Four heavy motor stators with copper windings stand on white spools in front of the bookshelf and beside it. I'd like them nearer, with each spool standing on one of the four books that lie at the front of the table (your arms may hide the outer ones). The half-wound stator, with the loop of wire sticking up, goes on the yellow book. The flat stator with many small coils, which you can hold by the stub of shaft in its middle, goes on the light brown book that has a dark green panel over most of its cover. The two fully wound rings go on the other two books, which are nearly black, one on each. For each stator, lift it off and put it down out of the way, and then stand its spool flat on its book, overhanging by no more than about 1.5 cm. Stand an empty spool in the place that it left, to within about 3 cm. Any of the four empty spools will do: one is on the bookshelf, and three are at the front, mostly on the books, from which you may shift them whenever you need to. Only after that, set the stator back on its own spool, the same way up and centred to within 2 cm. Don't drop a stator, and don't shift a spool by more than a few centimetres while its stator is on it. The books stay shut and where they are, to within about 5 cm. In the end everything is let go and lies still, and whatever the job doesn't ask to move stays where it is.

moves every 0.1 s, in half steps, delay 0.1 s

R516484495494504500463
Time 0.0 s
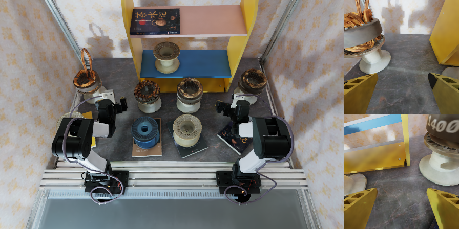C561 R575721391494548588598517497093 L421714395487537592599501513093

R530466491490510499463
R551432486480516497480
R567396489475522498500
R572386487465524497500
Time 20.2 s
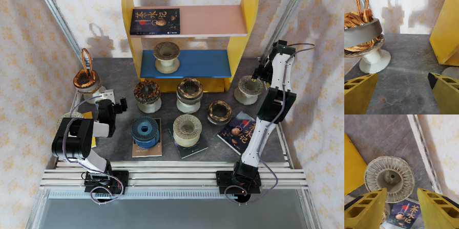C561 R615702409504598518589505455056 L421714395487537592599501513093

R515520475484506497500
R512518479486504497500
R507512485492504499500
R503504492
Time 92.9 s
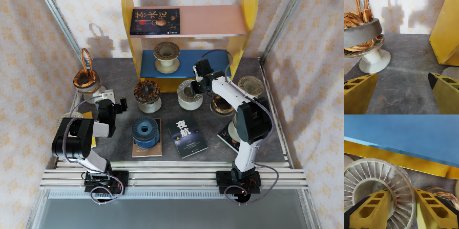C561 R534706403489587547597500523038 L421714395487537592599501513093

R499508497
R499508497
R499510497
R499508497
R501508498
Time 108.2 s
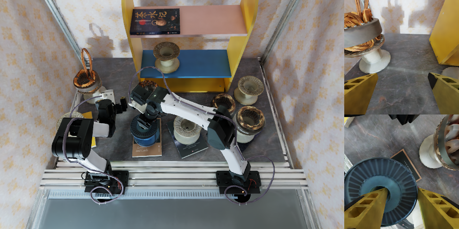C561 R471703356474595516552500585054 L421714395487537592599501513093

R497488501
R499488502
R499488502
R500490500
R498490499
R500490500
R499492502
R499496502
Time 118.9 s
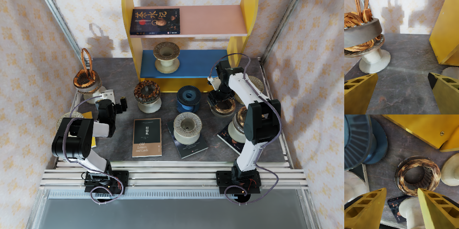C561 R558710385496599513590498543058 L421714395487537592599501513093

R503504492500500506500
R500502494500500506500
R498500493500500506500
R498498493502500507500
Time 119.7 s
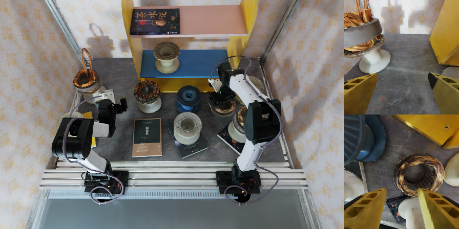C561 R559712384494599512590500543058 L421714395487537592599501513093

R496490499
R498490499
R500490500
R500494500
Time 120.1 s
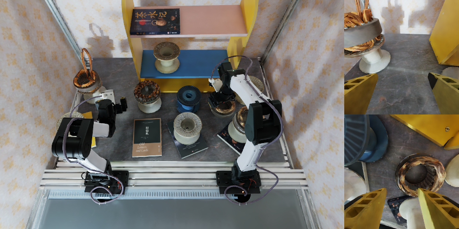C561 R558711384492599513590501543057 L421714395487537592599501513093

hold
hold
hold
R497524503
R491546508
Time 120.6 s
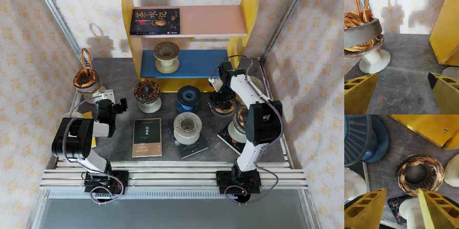C561 R558711384492599514590501543057 L421714395487537592599501513093

R490562509
R489566513
R490564516
R491556514
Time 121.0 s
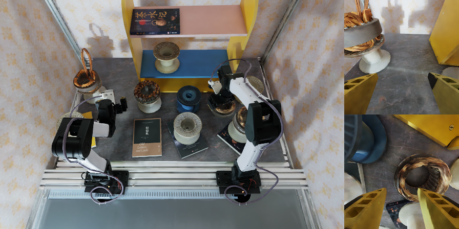C561 R558717384492598516590501543057 L421714395487537592599501513093

R492554510
R493552508
R494552506494500498500
R492552504492500497500
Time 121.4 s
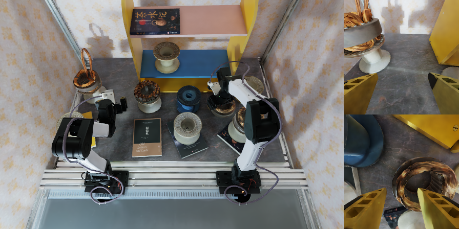C561 R558721386492598517590500543057 L421714395487537592599501513093

R493550502492500497500
R494548500492500497500
R494550500492500497500
R494544498492500497500
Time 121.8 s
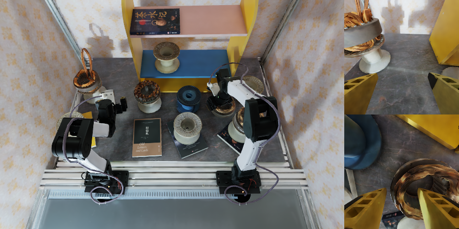C561 R558724387492598517590500543057 L421714395487537592599501513093

R492540497492500497500
R493534496492500497500
R493534496492500497500
R494534494491500497500
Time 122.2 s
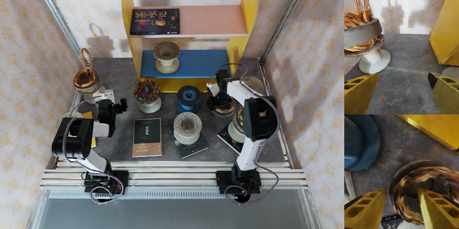C561 R558725387492598518590500543057 L421714395487537592599501513093

R494534492491500497500
R496528492492500497500
R497514495
hold
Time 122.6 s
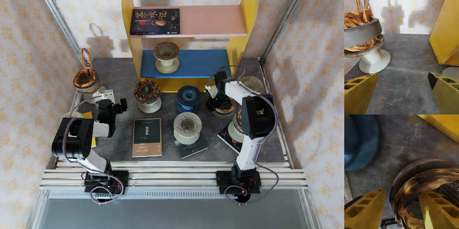C561 R557729386492599513590501544057 L421714395487537592599501513093

hold
hold
R502500501501502498460
R502500501499500497460
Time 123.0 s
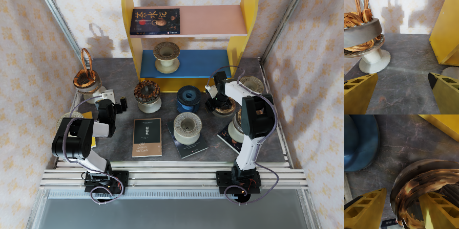C561 R556729386492599514590502543039 L421714395487537592599501513093

R504500501499500497462
R504500506501498498471
R503500505501498498471
R503500505503498499471
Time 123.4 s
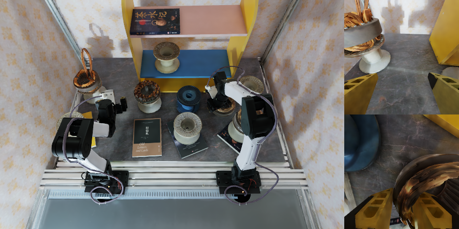C561 R556729386492599513591502542030 L421714395487537592599501513093

R503478505
R501456504
R501436504
R501416509
R502416507
R501420509506498500490
R501422517513498500490
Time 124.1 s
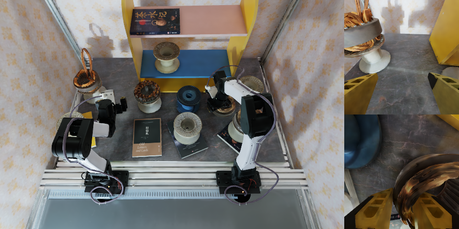C561 R556728384492599507590504543030 L421714395487537592599501513093

R499424523516500501490
R499426527517500499490
R499426527519500500490
R499428529519500500490
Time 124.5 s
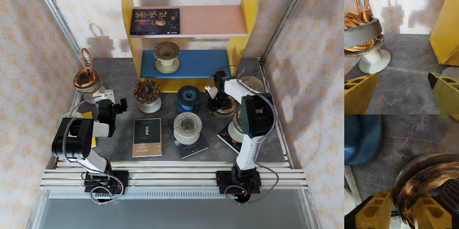C561 R557727382492600503590506543030 L421714395487537592599501513093

R499432535523500501490
R497438541525500502490
R498448537525500502490
R500458525521500501490
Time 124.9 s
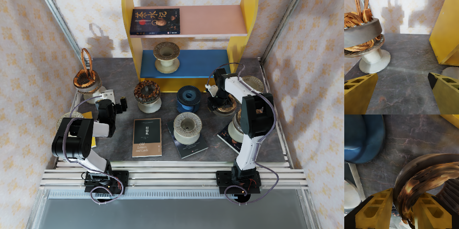C561 R556723384492600505590505543030 L421714395488537592599501513093

R501470517517500499490
R501484515511500499490
R502498511507500498490
R502506511
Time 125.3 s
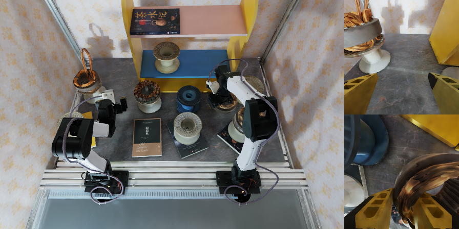C561 R556718385491599511590503543030 L421714395488537592599501513093

R502508511
R503508510
R501508509
R501508504
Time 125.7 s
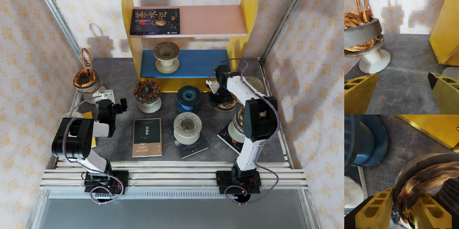C561 R556718386492599513590502543030 L421714395488537592599501513093

R502508501
R501508498
R501508496
R501508496
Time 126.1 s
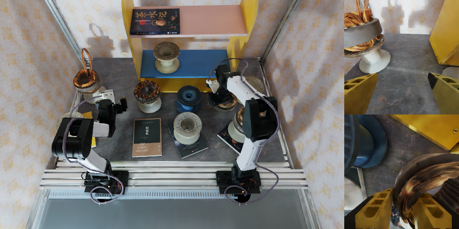C561 R556718387492599514590501543030 L421714395488537592599501513093

R499508496
R499508496
R499508496
R501508496
R501508496
R496490492
R491470490498496499490
R482440483496494499490
R476410477497494501490
R468388470497494501490
R465378465501494503490
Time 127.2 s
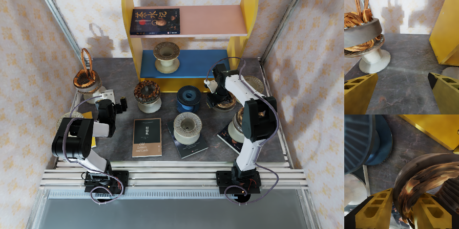C561 R553713385492599510588502547030 L421714395488537592599501513093

R458384450504494501490
R455392432502494501490
R469412435
R466426431497498501490
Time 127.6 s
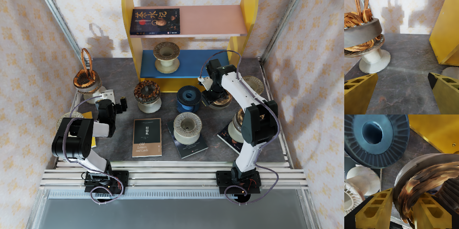C561 R544703379492599511584501554030 L421714395488537592599501513093

R464438433497498501490
R457442433499496502490
R451444426499492502490
R447448419499490502490
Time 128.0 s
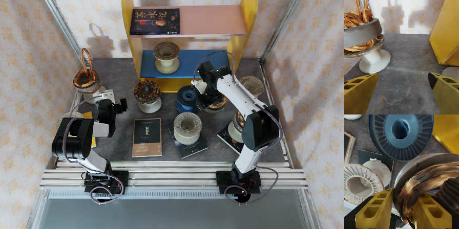C561 R536698371491599511581501559030 L421714395488537592599501513093

R451456416498490499490
R455464415496490499490
R459472414495490496490
R463478416493490496490
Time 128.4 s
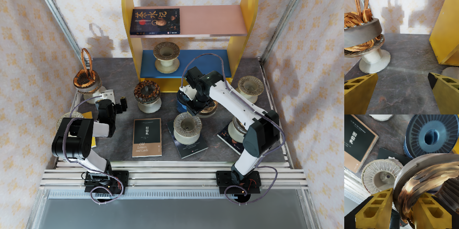C561 R523694361488599511573502568030 L421714395488537592599501513093

R465484416494488494490
R464486418494488494490
R476486428496490492490
R481488437496492492490
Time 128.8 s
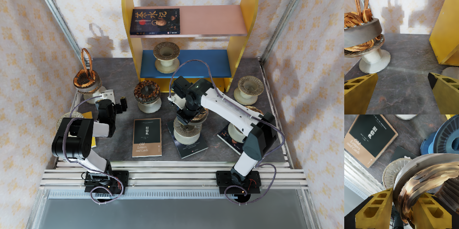C561 R512694350487599508564502577030 L421714395488537592599501513093

R491490446496494492490
R500490458498496493490
R505500466498498493490
R511508474499500491490
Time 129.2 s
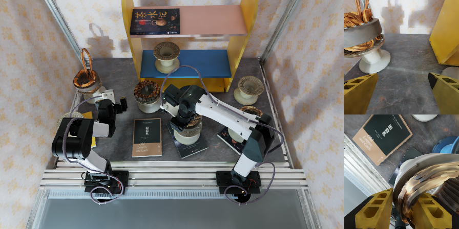C561 R507694343486599507558503581030 L421714395488537592599501513093

R515510480499502491490
R519512487498504493490
R516510495499506496490
R518512498501506496490
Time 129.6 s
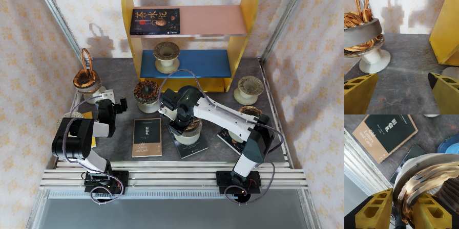C561 R507697341488599505556503582030 L421714395488537592599501513093

R518512498501506496490
R518512498501506496490
R518506498501506496490
R518498498501506496490
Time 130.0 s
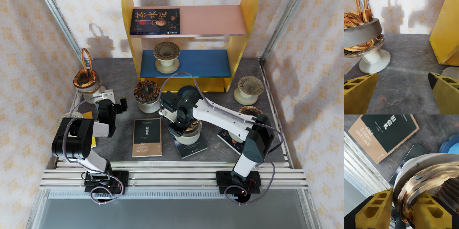C561 R507700341488599505556502582030 L421714395488537592599501513093

R518494498501506498490
R518494496501506498490
R519494494499506496490
R519494494499506496490
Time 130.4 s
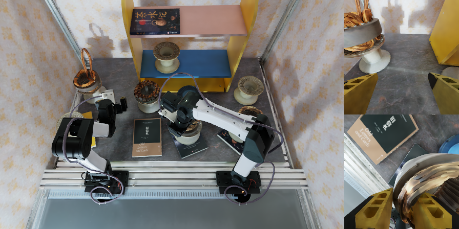C561 R507700341488599506557502582030 L421714395488537592599501513093

R518494496499506496490
R516494495499504496490
R516494495
R513498494
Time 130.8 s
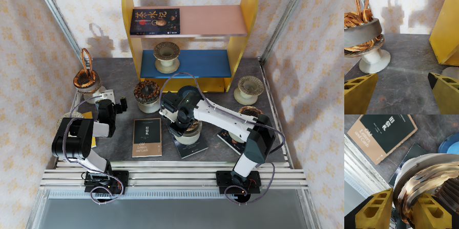C561 R508699341488599507558502581030 L421714395488537592599501513093

R510500495
R508504496
R503504499
hold
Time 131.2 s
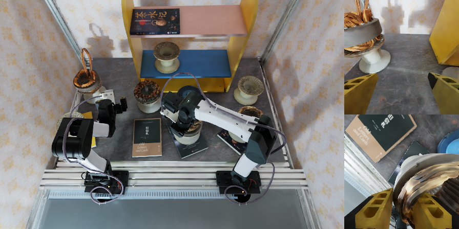C561 R509699340489599506558501581030 L421714395488537592599501513093

hold
hold
R500516500 L509480492494504500460
R500532500 L517458482488506498460
R499530502 L525432475479510499460
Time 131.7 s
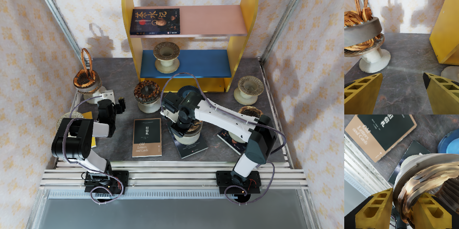C561 R510701340491599506558500581030 L421713394487540591599502513054

R494518504 L532416475473514497476
R490518503 L536436470465516499485
R491518501497500503527 L541464461452518498500
R491518501497500501527 L548480457443520500500
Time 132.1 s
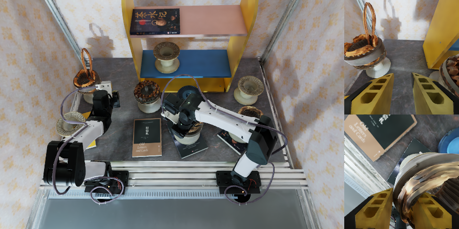C561 R510701340490599508558499581032 L424694393493544590600501508030

R491518501497500501524 L545488460449518500500
R497540484483498494500 L555480464451522500500
R500550477476498490500 L562480466449526502500
R503550473476498490500 L551488473458522500500
